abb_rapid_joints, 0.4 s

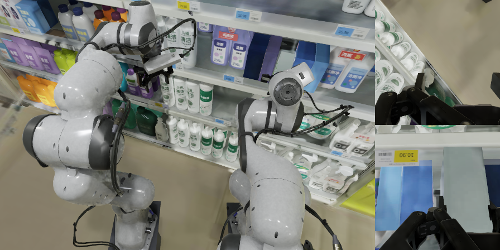R joints -16 -67 7 -168 2 154 7, 392 -329 899, 77 -24 -59, 32 95 3, 49. L joints -11 -19 0 -122 -4 98 -45, 423 150 831, -9 -5 -99, -55 84 1, 89. Camera -319 -20 1559, 60 4 -80, 3 -100 -3
T_ROB_R: MoveAbsJ [-16.4,-67.4,7.1,-167.9,1.9,154.3,7.1], vmax, fine, tool0;
T_ROB_R: g_MoveTo 49.4;
T_ROB_L: MoveAbsJ [-11.3,-19.2,0.2,-121.6,-3.8,97.9,-44.8], vmax, fine, tool0;
T_ROB_L: g_MoveTo 88.8;

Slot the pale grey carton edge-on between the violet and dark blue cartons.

T_ROB_R: MoveAbsJ [-17.2,-68.1,7.1,-168.4,0.3,155.5,6.5], vmax, fine, tool0;
T_ROB_R: g_MoveTo 9.7;
T_ROB_L: MoveAbsJ [-10.8,-19.7,0.1,-122.8,-3.6,99.3,-43.9], vmax, fine, tool0;
